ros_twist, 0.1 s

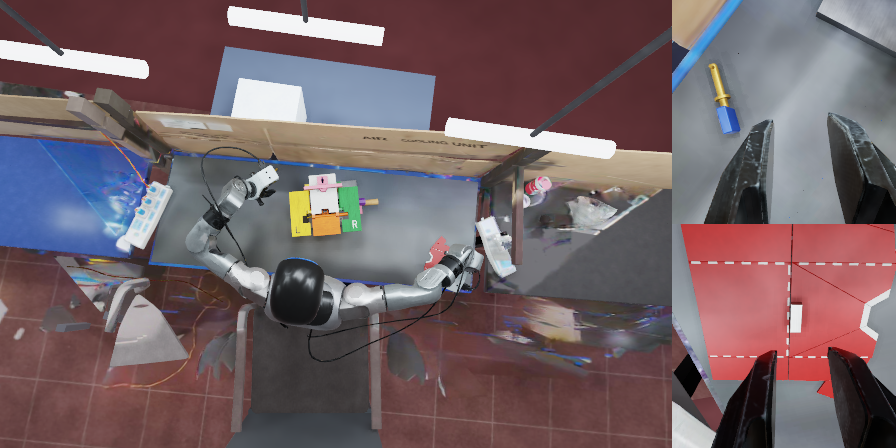R 165 -439 64, -1 1 -100, 22 98 1, 24. L 313 179 119, 32 -37 -87, -75 -66 0, 25. Camera 55 -72 1270, 15 2 -99, 15 -99 0

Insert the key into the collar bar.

right_twist: {linear: {x: 0.000, y: 0.000, z: 0.000}, angular: {x: 0.00, y: 0.00, z: 0.00}}
right_gripper: {position: 0.025}
left_twist: {linear: {x: 0.013, y: 0.093, z: -0.108}, angular: {x: -0.18, y: -0.11, z: 0.44}}
left_gripper: {position: 0.026}
